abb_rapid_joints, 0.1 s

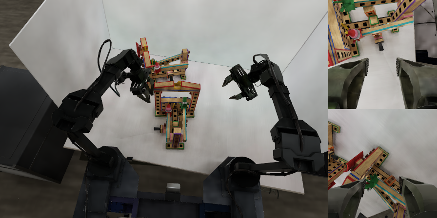R joints -5 -13 23 24 72 44, 324 -224 286, 16 36 -92, -79 -51 -34, 55. L joints -15 -2 15 -25 86 -93, 278 121 271, -25 -36 -90, -96 18 19, 41. Camera -197 31 996, 50 3 -87, 7 -100 1
T_ROB_R: MoveAbsJ [-4.9,-13.0,22.8,23.9,72.4,43.7], vmax, fine, tool0;
T_ROB_R: g_MoveTo 54.6;
T_ROB_L: MoveAbsJ [-14.9,-1.6,15.2,-25.3,86.0,-92.9], vmax, fine, tool0;
T_ROB_L: g_MoveTo 41.0;

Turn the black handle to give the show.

T_ROB_R: MoveAbsJ [-6.0,-14.0,23.8,22.0,72.0,40.8], vmax, fine, tool0;
T_ROB_R: g_MoveTo 55.6;
T_ROB_L: MoveAbsJ [-12.7,-3.9,19.4,-28.5,83.8,-90.4], vmax, fine, tool0;
T_ROB_L: g_MoveTo 40.2;
